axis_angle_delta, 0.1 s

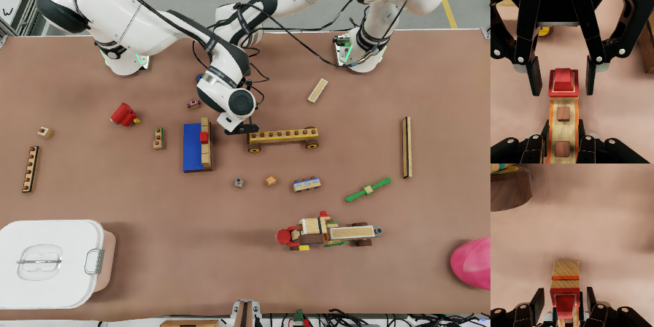R 261 -18 45, -50 -6 -86, 12 -99 0, 53. L 215 -24 19, 54 7 -84, 11 -99 -1, 32. Camera 830 28 933, -35 -2 -94, 0 100 -2

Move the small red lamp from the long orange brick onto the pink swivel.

right position: 0.0 -0.3 0.3; rotation: -0.96 -0.05 -0.28 0.7; gripper: 5.4
left position: -0.6 0.4 -1.1; rotation: 0.00 0.97 0.23 2.1; gripper: 0.0
